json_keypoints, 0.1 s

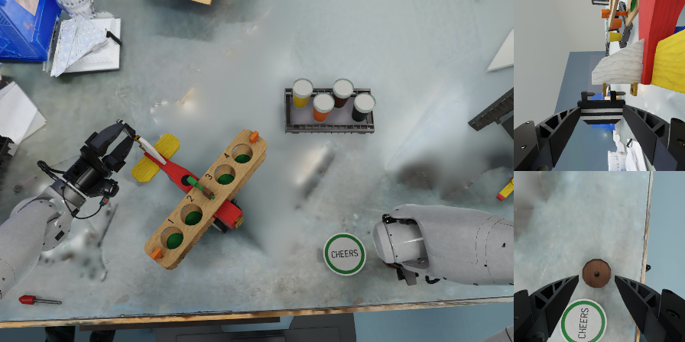R 255 -315 70, 3 -25 -97, -99 -13 0, 59. L 538 281 168, 77 -64 0, 0 0 -100, 71. Camera 120 6 1026, 34 -2 -94, -5 -100 0
{"right": {"points": [251.9, -284.7, 185.8, 294.7, -310.1, 69.7, 216.0, -320.1, 69.9]}, "left": {"points": [445.8, 357.8, 167.4, 538.1, 280.9, 122.0, 537.8, 280.8, 213.1]}}

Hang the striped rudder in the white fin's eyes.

{"right": {"points": [251.8, -284.6, 185.7, 294.7, -309.9, 69.5, 215.6, -320.1, 69.9]}, "left": {"points": [443.1, 355.9, 164.8, 535.1, 278.9, 139.4, 535.0, 278.6, 189.5]}}
